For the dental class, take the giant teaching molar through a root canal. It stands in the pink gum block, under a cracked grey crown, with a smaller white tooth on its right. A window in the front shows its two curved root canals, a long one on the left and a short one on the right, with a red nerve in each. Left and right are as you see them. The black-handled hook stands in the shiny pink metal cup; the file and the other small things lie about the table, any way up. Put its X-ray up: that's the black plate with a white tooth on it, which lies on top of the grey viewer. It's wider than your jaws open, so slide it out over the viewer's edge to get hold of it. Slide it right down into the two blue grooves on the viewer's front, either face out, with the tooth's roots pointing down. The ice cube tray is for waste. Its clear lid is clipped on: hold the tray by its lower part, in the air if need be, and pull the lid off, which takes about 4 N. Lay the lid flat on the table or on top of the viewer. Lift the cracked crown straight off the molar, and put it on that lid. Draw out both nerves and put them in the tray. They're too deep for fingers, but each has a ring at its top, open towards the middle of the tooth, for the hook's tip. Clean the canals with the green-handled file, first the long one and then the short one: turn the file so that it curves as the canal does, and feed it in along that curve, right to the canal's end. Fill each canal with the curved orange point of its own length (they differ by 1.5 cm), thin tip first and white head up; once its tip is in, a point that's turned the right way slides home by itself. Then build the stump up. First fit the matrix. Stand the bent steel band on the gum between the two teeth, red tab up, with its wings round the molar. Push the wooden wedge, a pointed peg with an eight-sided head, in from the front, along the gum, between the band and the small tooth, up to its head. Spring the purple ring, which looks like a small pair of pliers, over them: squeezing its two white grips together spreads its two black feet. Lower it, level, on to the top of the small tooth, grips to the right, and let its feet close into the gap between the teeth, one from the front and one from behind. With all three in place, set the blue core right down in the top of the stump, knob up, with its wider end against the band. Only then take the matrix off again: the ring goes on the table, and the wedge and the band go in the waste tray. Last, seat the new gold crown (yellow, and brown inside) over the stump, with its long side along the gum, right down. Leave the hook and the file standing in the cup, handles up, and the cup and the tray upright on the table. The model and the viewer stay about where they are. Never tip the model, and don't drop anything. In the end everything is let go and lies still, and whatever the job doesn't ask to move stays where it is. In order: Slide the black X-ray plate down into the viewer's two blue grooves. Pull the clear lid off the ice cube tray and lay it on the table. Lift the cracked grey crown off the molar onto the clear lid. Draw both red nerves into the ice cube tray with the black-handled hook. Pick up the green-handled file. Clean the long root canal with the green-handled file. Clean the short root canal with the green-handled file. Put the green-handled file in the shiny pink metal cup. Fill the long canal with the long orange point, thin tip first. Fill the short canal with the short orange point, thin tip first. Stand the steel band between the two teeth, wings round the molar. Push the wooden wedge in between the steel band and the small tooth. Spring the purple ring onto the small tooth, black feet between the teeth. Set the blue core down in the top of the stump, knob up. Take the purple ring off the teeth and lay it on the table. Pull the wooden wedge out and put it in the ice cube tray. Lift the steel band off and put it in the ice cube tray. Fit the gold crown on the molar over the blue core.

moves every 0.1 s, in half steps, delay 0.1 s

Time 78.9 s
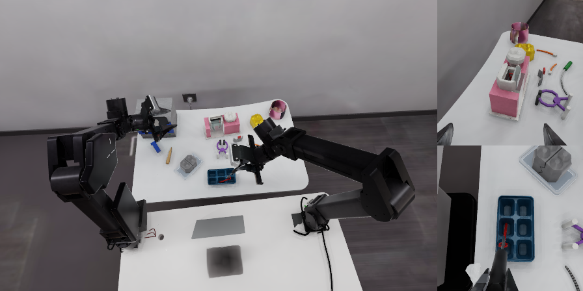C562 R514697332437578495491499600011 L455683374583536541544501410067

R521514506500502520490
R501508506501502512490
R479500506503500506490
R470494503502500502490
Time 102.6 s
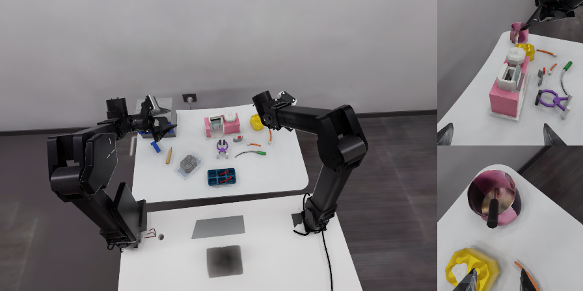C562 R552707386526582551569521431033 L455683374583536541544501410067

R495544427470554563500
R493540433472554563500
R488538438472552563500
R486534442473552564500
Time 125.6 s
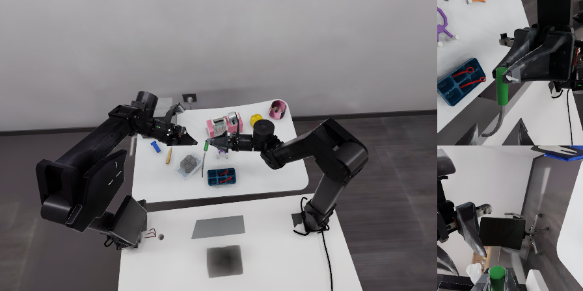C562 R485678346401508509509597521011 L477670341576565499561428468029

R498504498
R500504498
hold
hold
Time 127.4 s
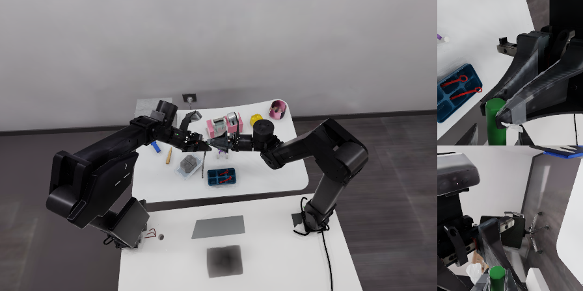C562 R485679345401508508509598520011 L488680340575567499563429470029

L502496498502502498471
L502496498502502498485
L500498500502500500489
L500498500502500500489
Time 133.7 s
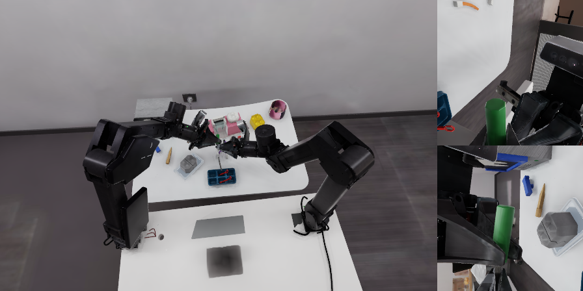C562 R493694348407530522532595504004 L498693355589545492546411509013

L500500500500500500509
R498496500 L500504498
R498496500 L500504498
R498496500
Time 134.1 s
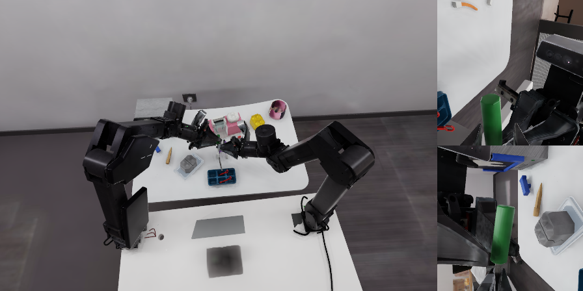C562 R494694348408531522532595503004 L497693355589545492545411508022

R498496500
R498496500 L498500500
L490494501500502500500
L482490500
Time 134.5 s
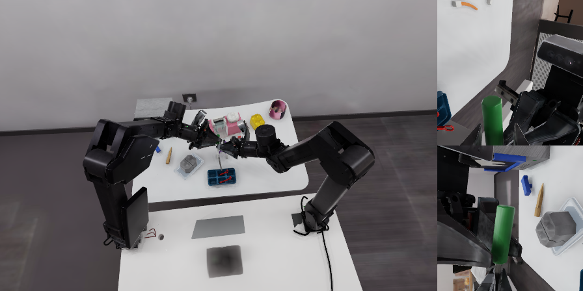C562 R494694348407530522532595503004 L497693355589545492546411509022

R500498502502498500496 L464480500
L452470499
R500496500506496501496 L443468506508500501500
R502496500508496503496 L441474510512496503500
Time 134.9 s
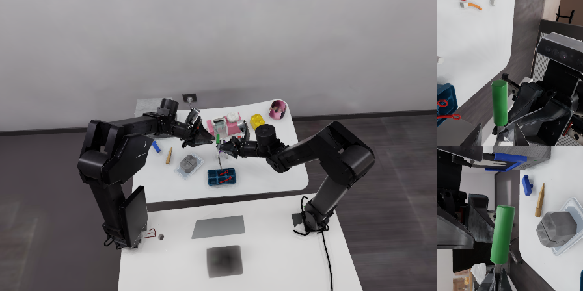C562 R494694348407530522532595505004 L489689356589546493546412508022

R504492498516488504496 L465470505523490506506
R506490499524482504496 L490466501533484509506
R511488495534474503496 L512452501545478511500
R514484497544468504496 L520440502553474511500
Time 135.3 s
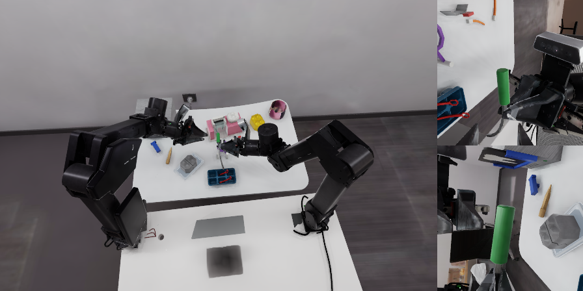C562 R495692348405525517528594520004 L485683355586550509551414496028

R519480496554462505496 L518442504551476509500
R523480494558458506496 L509452507543478508500
R521482494554462507496 L504470504529484507500
R517486494546466507496 L502478502521490506500
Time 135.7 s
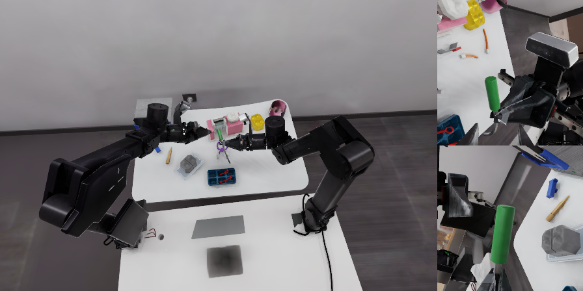C562 R499687350401517501515582555004 L489674354581549532557420479028

R511492495532476503496 L500490504510496503500
R506496497520486500496 L498496504
R504502496508494499496 L498498504
L498498504
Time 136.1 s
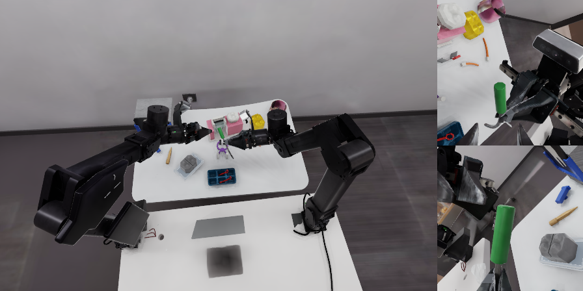C562 R500686350401516494507573568004 L489673353580549535558422477028

L498500504
L498498504
L500498504
L500498504
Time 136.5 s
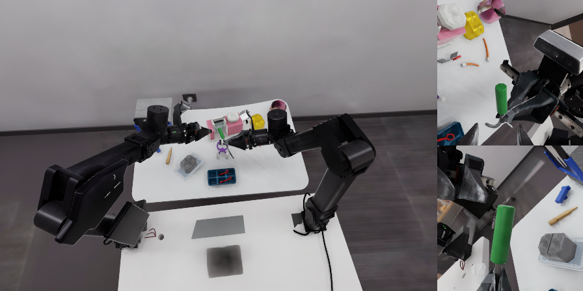C562 R500686349401516493507573568004 L489673354580549535558422477028

hold
hold
hold
L513504509
L524506517502498498500
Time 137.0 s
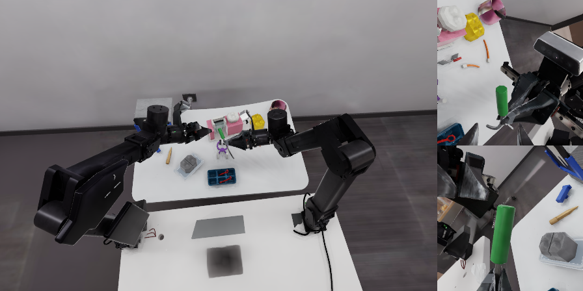C562 R500686349402516493507573568004 L489673354580549536558422476028

L540516520
L548522523498498498500
L540520518
L529516513
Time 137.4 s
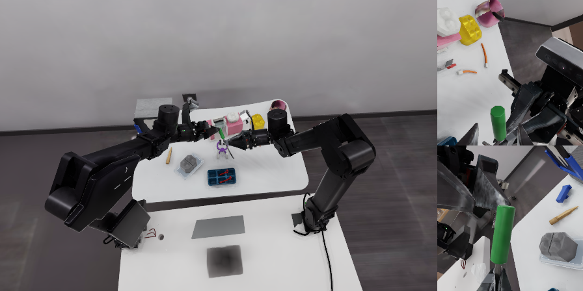C562 R500686349402516493507573568004 L497677358580549536558422476028

L521510510498500498500
L519510508
L510506503
L504504498496500500500
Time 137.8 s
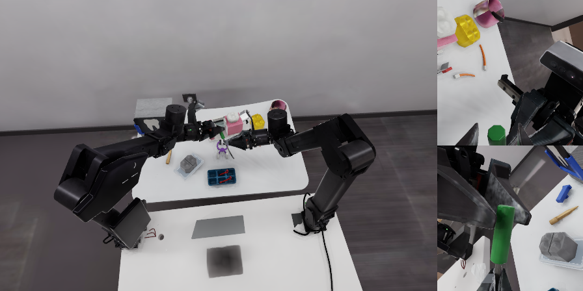C562 R500686349402516493507573568004 L500679359580548536558422476028

L500502498496500500472
L500502498496500502472
L500502498498500500485
L500502498498500500489
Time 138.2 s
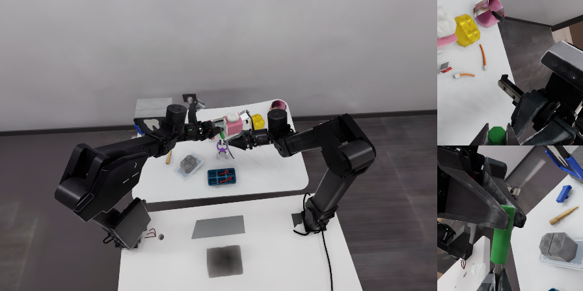C562 R500686349401516493507573568004 L500679359580549536558422477011

L500502498498500500489
L500502498498500500489
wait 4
R500500502500500500514
R500500502500500500512
R500500500500500500509
hold
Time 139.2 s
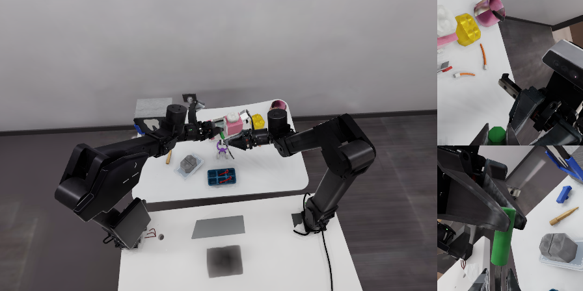C562 R500686350401516493507572569015 L500679359580549536558422477011

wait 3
R502500496
R517500496500498500500
R526496497
R548490499
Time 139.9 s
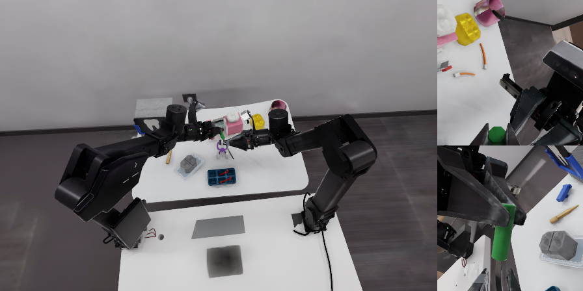C562 R503686350401516493507573568015 L500679359580549535558422477011

R566488501
R569494511506500497500 L500500502500496500490
R560500518511502491500 L497498506498492500490
R536510542524502482500 L490498515496478502490
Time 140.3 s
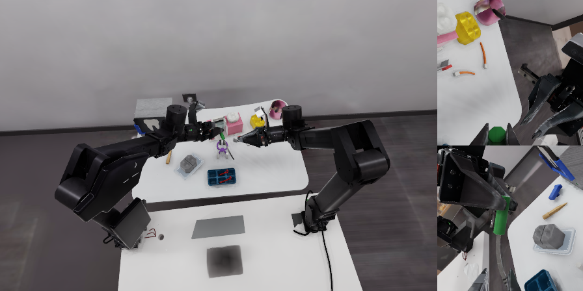C562 R515684353402518496510570571015 L500680359579549536558421479012

R516516564532500477500 L484498522494468501490
R499530594539496472500 L477498530492454503490
R491540614541492468500 L472500539487442505490
R496554616542484464540 L463504545485428507490
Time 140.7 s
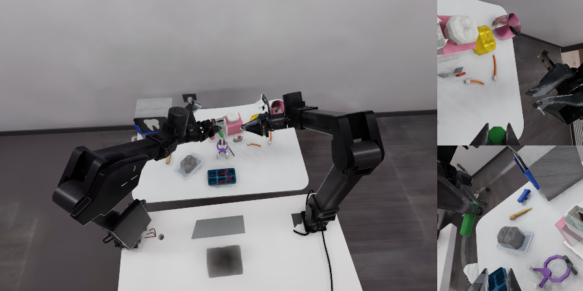C562 R516688371406534500518550585015 L497680363567554551563422499012

R503564615544478460540 L455510548481420508490
R524580597544466458540 L451506549483414508490
R542592583545456456538 L449504549483414508490
R551596549538446460526 L447506547483414508490
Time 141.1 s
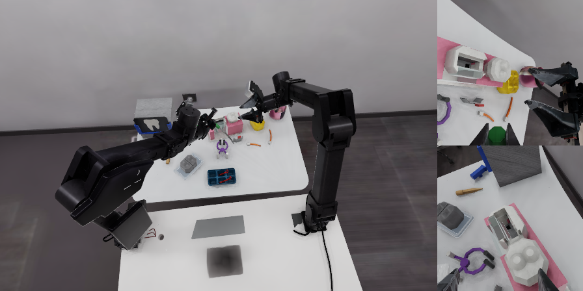C562 R519701394417556497509519598074 L491681372534563570558427537011

R550594527534440465511 L445506545485412509490
R524576504527442475500 L443506543485414509490
R503564494522448482500 L440504538485416509490
R473550487511470493500 L445504529487428509490
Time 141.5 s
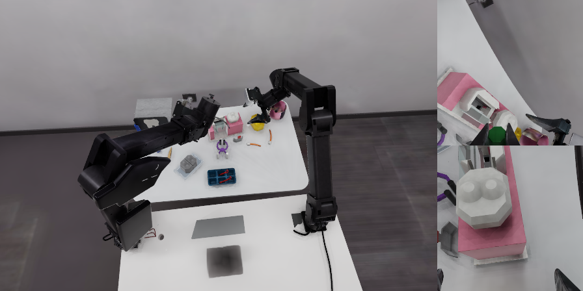C562 R525716400432571484476500597085 L484681382494570571532434568011

R455548483502490498500 L452506521489440507490
R455542483 L465504513491458507490
R463536488496502500500 L475500508495472506490
R477524492 L484496502499486506490
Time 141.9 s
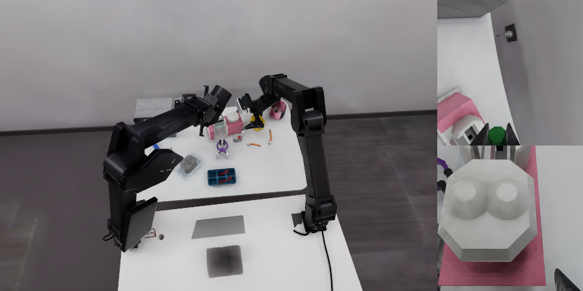C562 R517724397433572481471498596085 L480683386475575562513439578011

R487516493 L490494503502494504490
R495506493 L490492501
R499502494 L490494501
R501502494496500500460 L490494501501498506490
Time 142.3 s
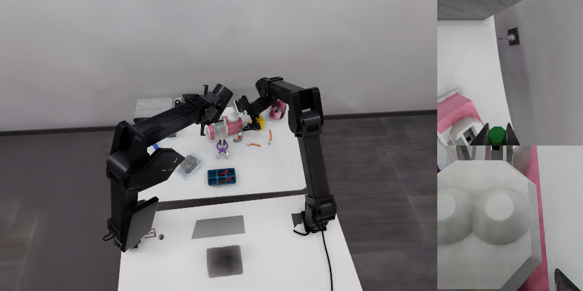C562 R516726397433572481472499596085 L480683386475575561512439579011

R501500494496500500460 L490494501501498506490
R501500494496500500460 L490494501501498506490
R498500498498500500460 L490496501
R498500498500500500460 L494498501
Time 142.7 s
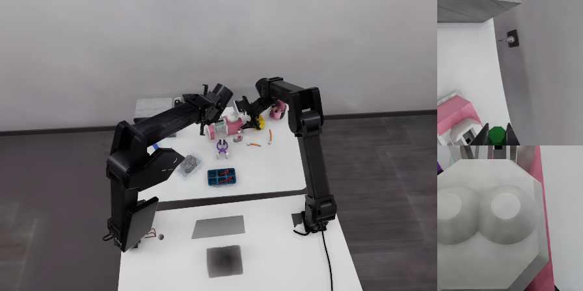C562 R516726396434572481472499596060 L479682386473574562512439578011

R500500498500500502460
hold
hold
hold
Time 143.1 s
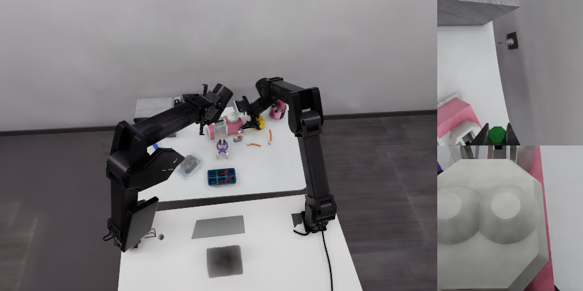C562 R516726396433572481472499596060 L478682386472574562512439578012

hold
hold
hold
L502510500502496500490
L504520500504494500490
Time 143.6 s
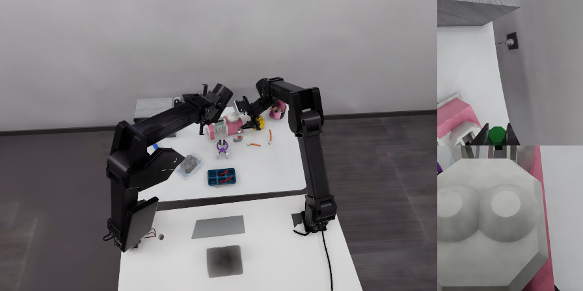C562 R516726396433572481472499596060 L478682386471573562513439578012

L508530501
L510534501500498498490
L508534501
L506534501
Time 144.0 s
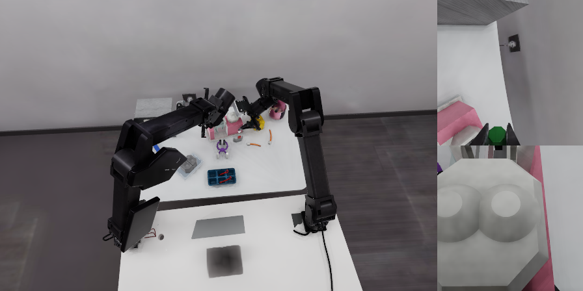C562 R516726396433572481472499596060 L479688387470573561512439578012

L506530501
L506524501
L504514500
L504506498
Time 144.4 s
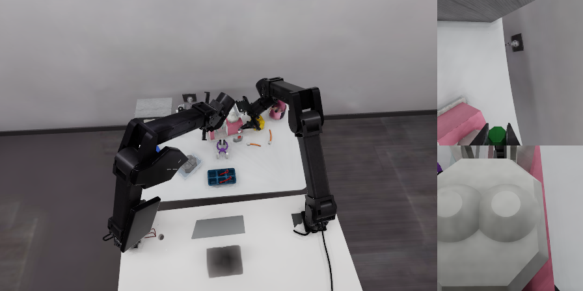C562 R516726396433572481472499596060 L479692387470573561512439578012

L504502498
L504502498
L502502498
L502502498
L504502498
hold
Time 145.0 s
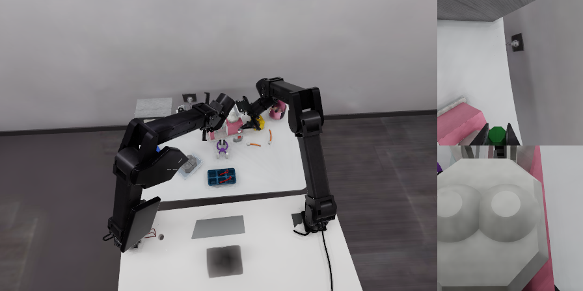C562 R516726396433572481472499596060 L479693387470573561511439578012

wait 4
L500502500
L500504500500502502490
L500506500
L500508500
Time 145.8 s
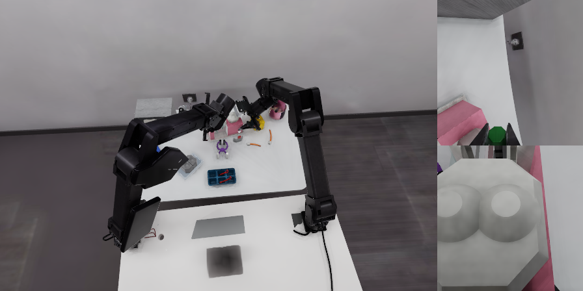C562 R516726396433572481472499596060 L480693387471573562511438578012

L500510500498500502490
L500512500
L502512500496500504490
L502512500
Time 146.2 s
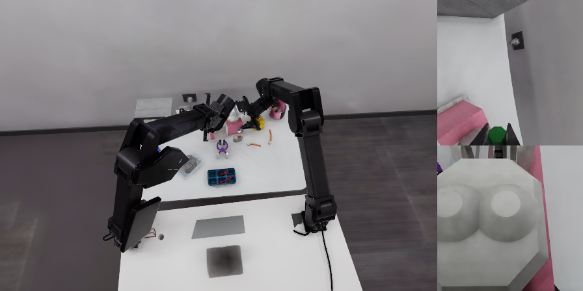C562 R516726396433572481472499596060 L480694387471573562510438578012

L498514498496502504490
L496516496496502504490
L498516496
L498516496496502504490
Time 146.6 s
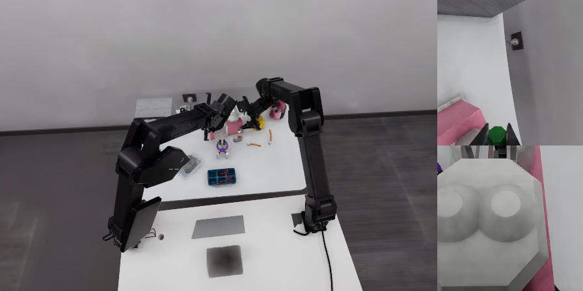C562 R516726396433571481472499596060 L480694388470573562511438578012

L498514496496502504490
L498514496494502501490
L499514494494502501490
L501514494494502501490
L501514494494502501490
L501512494494502501490
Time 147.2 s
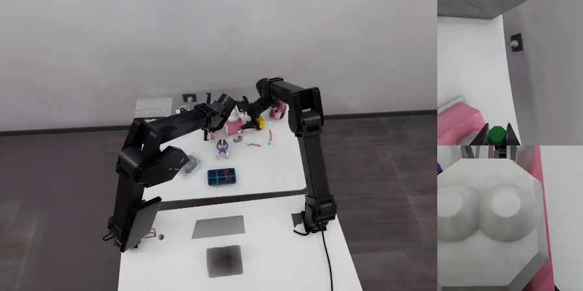C562 R516726396433571481472499596060 L480694388469572562511438578012

L503510494
L503510492
L503510492
L503510492
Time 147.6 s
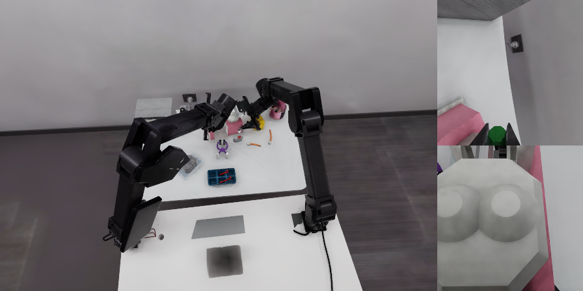C562 R516726396433572481472499596060 L480695388468572561511439578011

L503508494
L505508494
L505508494
L505506494
L505506494
L505506494
L505506494
L505506494
L505506494
L505506494
L504506496
L504506496
L504504496
L503494494500502498490
L499484492502502496490
L499474492
L498462500
L495456506506498501490
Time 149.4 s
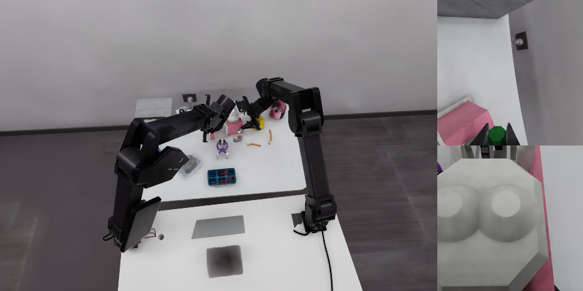C562 R516726396433571481472499596060 L480695386471575560511441580011

L493452505508498501490
L491454509512496501490
L491458511514496501490
L491462513514496503490
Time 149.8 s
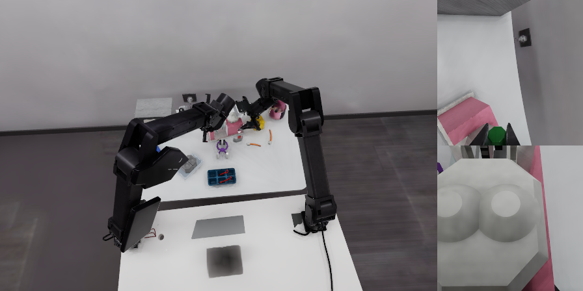C562 R516726396433571480472500596060 L480694385472576558512443581012

L491462513514496503490
L490462515514494503490
L490462515514494503490
L493466513512494501490
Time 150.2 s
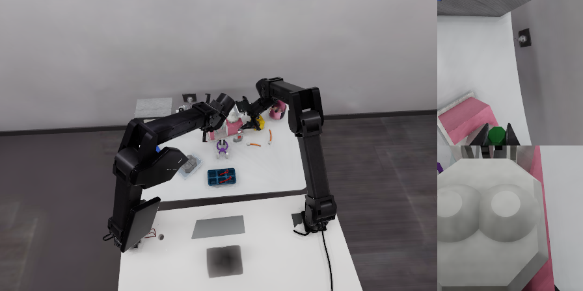C562 R516726396433571480472500596060 L480693385472576558513443581012

L492474515512494501490
L492480515510494501490
L493488511508496501490
L495492508506496499490
